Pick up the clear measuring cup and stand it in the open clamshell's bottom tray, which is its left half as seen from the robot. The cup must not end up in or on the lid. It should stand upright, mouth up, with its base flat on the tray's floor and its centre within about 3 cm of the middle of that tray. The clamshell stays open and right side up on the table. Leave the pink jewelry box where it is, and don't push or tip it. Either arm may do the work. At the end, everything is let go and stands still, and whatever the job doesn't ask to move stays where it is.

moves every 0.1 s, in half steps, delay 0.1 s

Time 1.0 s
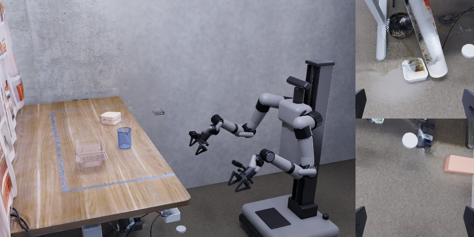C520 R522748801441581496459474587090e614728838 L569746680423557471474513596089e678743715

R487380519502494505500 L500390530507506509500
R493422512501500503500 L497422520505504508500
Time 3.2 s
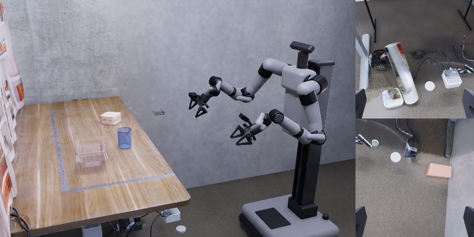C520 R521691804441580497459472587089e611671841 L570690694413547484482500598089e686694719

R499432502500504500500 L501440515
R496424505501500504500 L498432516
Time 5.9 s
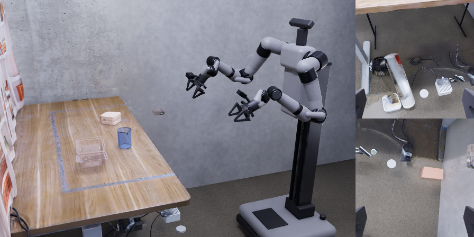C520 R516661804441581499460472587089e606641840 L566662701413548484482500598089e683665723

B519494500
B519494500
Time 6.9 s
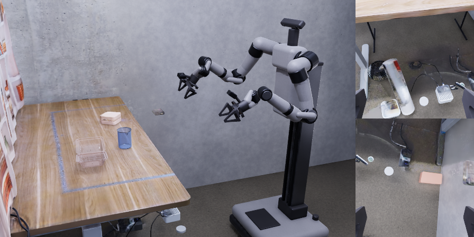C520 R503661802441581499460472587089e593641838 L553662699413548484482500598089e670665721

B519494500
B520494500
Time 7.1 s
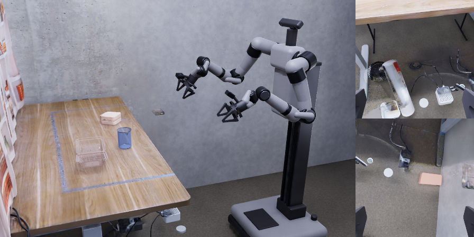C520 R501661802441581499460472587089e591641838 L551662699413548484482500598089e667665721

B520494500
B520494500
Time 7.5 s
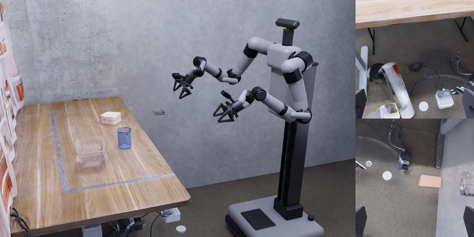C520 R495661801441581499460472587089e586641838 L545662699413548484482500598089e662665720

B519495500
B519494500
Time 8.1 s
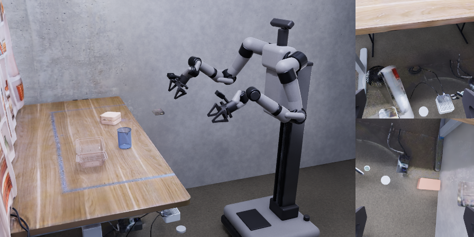C520 R488661801441581499460472587089e578641837 L538662698413548484482500598089e655665720

B519495500
B519495500
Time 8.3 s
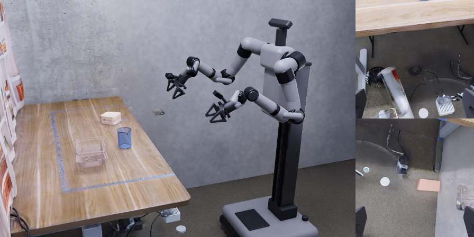C520 R486661800441581499460472587089e576641837 L536662697413548484482500598089e653665719

B519494500
B519494500
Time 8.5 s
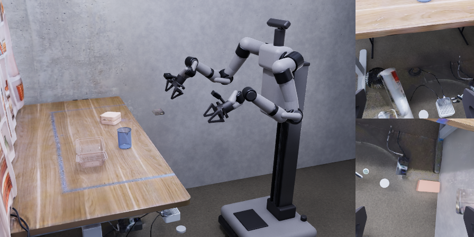C520 R483661800441581499460472587089e573641836 L533662697413548484482500598089e650665719

B519494500
B519494500
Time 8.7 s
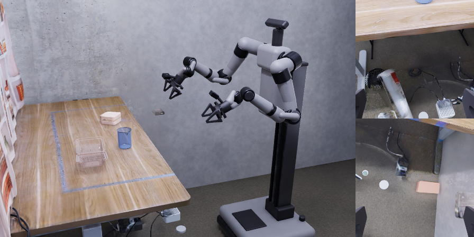C520 R480661800441581499460472587089e571641836 L531662697413548484482500598089e647665719

B519494500
B519494500
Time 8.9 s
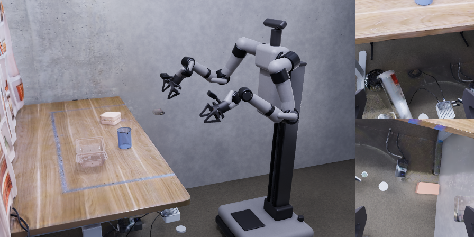C520 R478661800441581499460472587089e568641836 L528662697413548484482500598089e645665719

B520495500
B520495500
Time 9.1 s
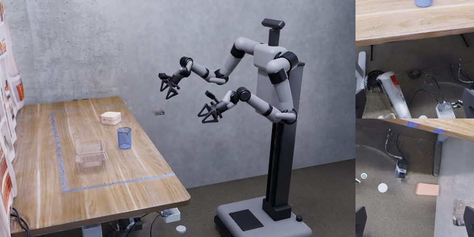C520 R475661799441581499460472587089e566641835 L526662696413548484482500598089e642665718

B520495500
B519494500
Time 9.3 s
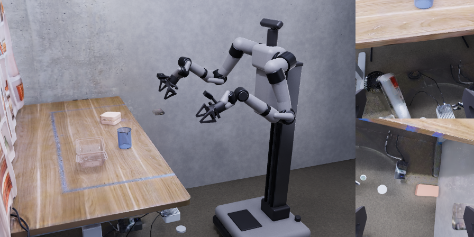C520 R474661799441581499460472587089e564641835 L524662696413548484482500598089e640665718

B519494500
B519494500
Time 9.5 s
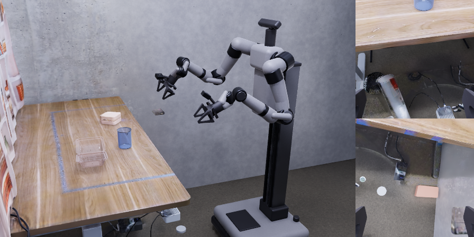C520 R470661799441581499460472587089e561641835 L521662696413548484482500598089e637665718

B519494500
B519494500
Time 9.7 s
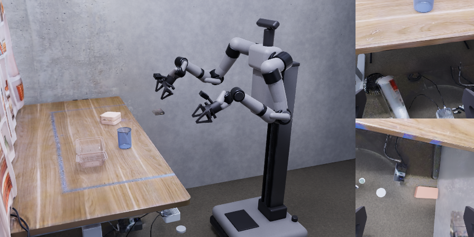C520 R468661798441581499460472587089e558641835 L518662695413548484482500598089e634665717

B519495500
B519495500
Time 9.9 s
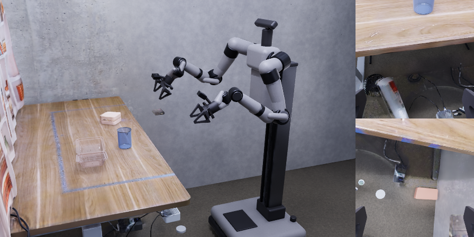C520 R465661798441581499460472587089e556641834 L516662695413548484482500598089e632665717

B519495500
B519494500
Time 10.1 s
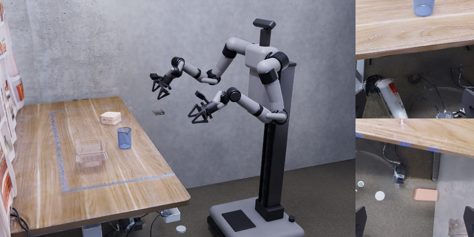C520 R463661798441581499460472587089e553641834 L513662695413548484482500598089e630665717

B519494500
B519494500
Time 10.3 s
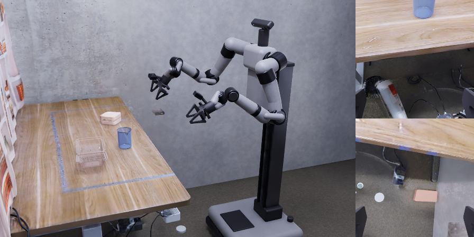C520 R460661798441581499460472587089e551641834 L511662695413548484482500598089e627665717

B519494500
B519494500
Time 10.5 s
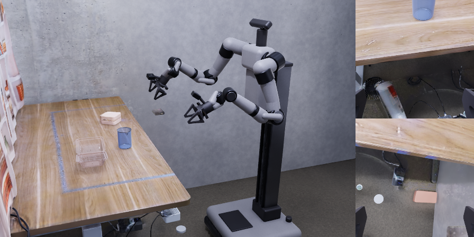C520 R458661797441581499460472587089e548641834 L508662694413548484482500598089e625665716

B519495500
B520495500
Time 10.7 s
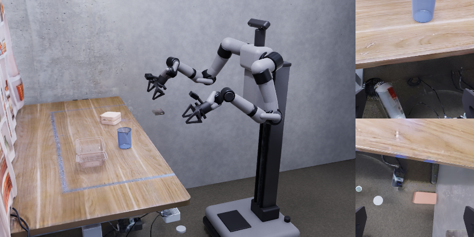C520 R455661797441581499460472587089e546641833 L506662694413548484482500598089e622665716

B520495500
B520494500
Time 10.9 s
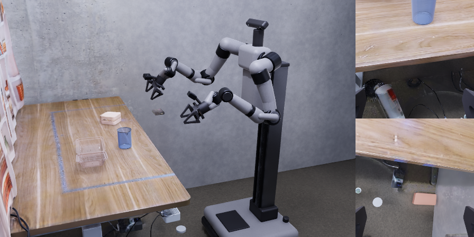C520 R453661797441581499460472587089e543641833 L503662694413548484482500598089e619665716

B519494500
B519494500
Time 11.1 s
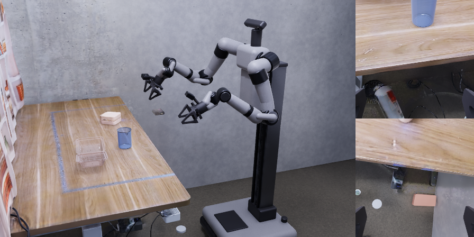C520 R451661796441581499460472587089e541641833 L501662694413548484482500598089e618665715

B519494500
B519494500
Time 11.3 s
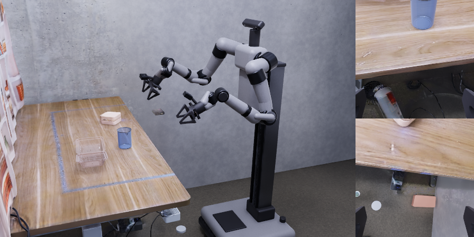C520 R448661796441581499460472587089e538641832 L498662693413548484482500598089e614665715

B519494500
B519495500
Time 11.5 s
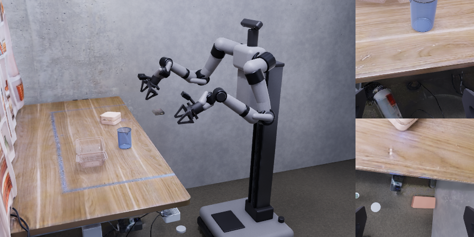C520 R445661796441581499460472587089e535641832 L495662693413548484482500598089e612665715

B519495500
B519495500
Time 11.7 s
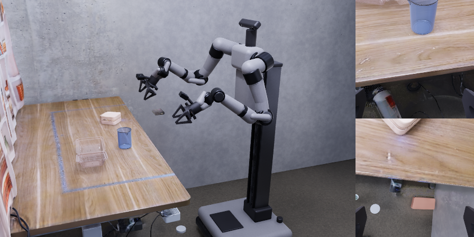C520 R443661796441581499460472587089e533641832 L493662693413548484482500598089e609665715

B519494500
B519494500
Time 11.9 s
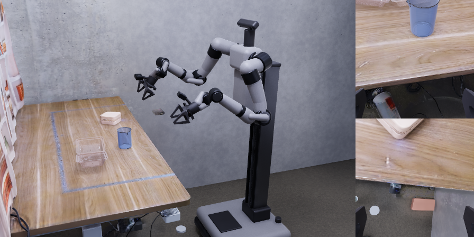C520 R440661795441581499460472587089e531641831 L491662692413548484482500598089e607665714

B519494500
B519494500
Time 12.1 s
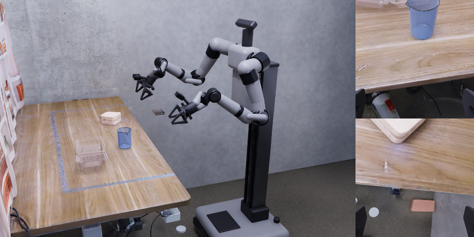C520 R438661795441581499460472587089e528641831 L488662692413548484482500598089e604665714

B519495500
B519495500
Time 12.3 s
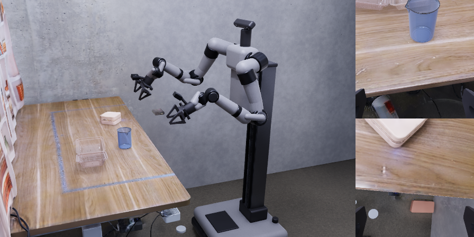C520 R435661795441581499460472587089e526641831 L485662692413548484482500598089e602665714

B519495500
B519494500
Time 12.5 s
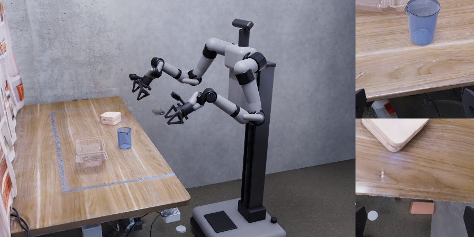C520 R433661794441581499460472587089e523641831 L483662692413548484482500598089e599665713

B520494500
B520494500
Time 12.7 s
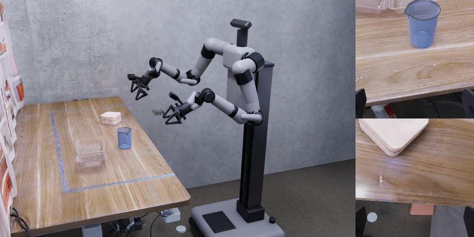C520 R430661794441581499460472587089e521641830 L481662691413548484482500598089e597665713

B520494500
B519494500
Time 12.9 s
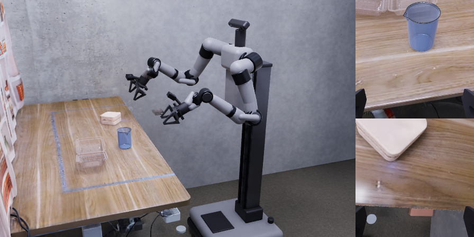C520 R428661794441581499460472587089e519641830 L479662691413548484482500598089e595665713

B519494500
B519495500
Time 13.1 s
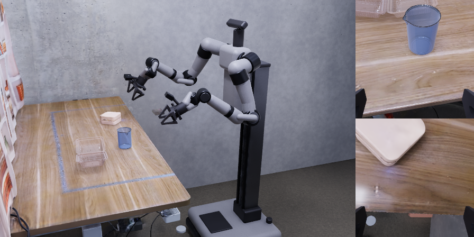C520 R425661794441581499460472587089e515641830 L475662691413548484482500598089e592665713

B519495500
B519495500
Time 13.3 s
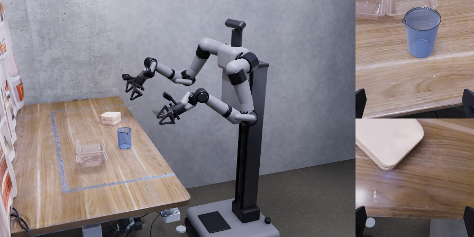C520 R423661793441581499460472587089e513641830 L473662690413548484482500598089e589665712

B519494500
B519494500
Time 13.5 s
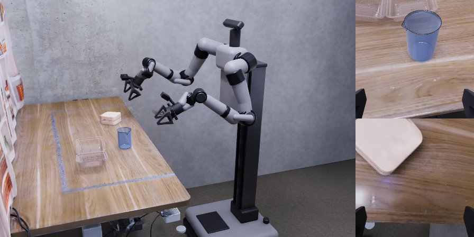C520 R421661793441581499460472587089e511641829 L471662690413548484482500598089e587665712

B519494500
B519494500
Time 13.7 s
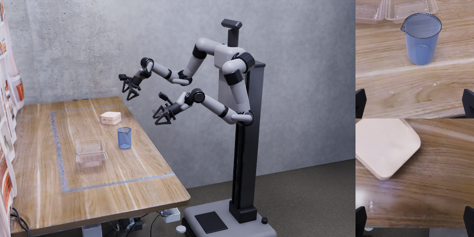C520 R418661793441581499460472587089e508641829 L468662690413548484482500598089e584665712

B519495500
B519495500
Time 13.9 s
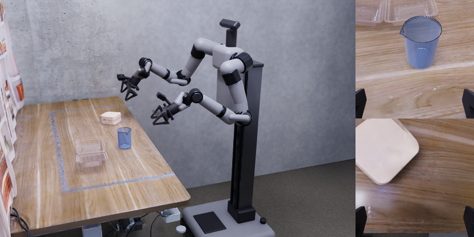C520 R415661793441581499460472587089e505641829 L465662690413548484482500598089e582665712

B519495500
B519494500
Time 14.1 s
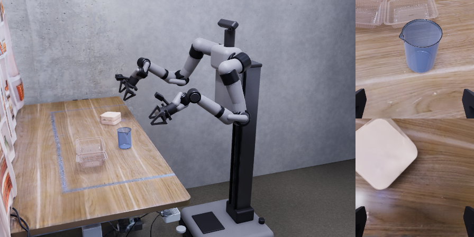C520 R413661792441581499460472587089e504641828 L464662689413548484482500598089e580665711

B519494500
B519494500
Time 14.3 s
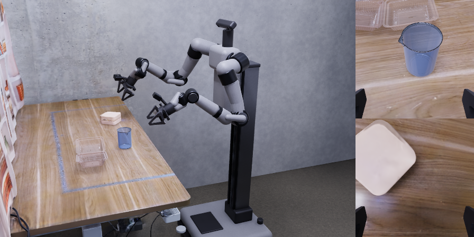C520 R410661792441581499460472587089e500641828 L460662689413548484482500598089e577665711

B520494500
B520494500
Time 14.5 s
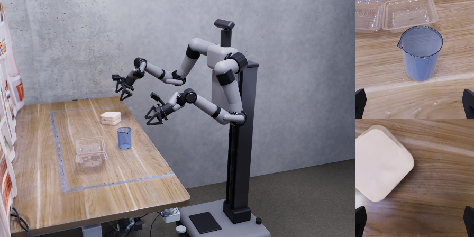C520 R408661792441581499460472587089e498641828 L458662689413548484482500598089e574665711

B520494500
B519495500
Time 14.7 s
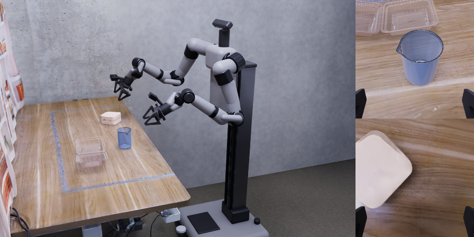C520 R405661791441581499460472587089e495641828 L455662689413548484482500598089e572665710

B519495500
B514496500
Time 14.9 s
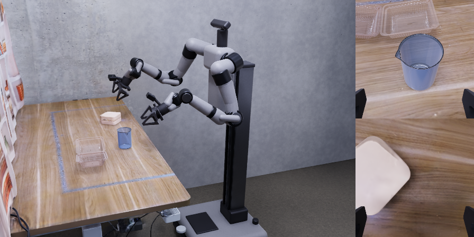C520 R403661791441581499460472587089e493641827 L453662688413548484482500598089e569665710

B509497500
B505498500
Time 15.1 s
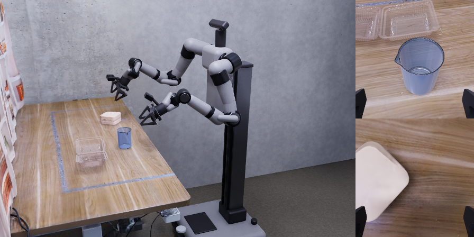C520 R401661791441581499460472587089e491641827 L451662688413548484482500598089e568665710

hold
hold
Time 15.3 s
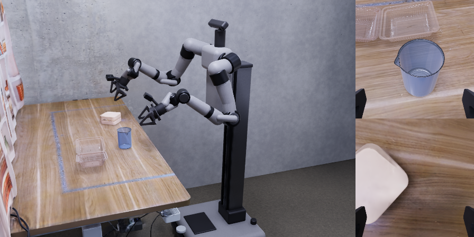C520 R401661791441581499460472587089e491641827 L451662688413548484482500598089e567665710

hold
L493516502
L486534503499502502500
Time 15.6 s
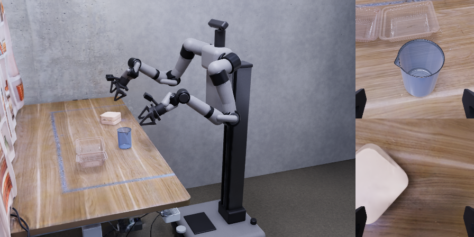C520 R401661791441581499460472587089e491641827 L450662688413547484482500598089e567665710

L487544506
L491540507
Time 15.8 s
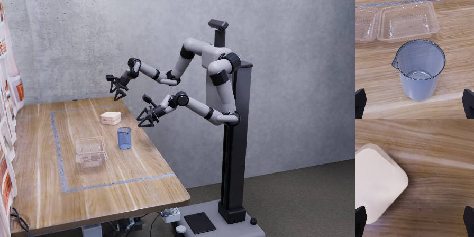C520 R401661791441581499460472587089e491641827 L448666688413546484482500598089e568665710

L494532506
L495526507
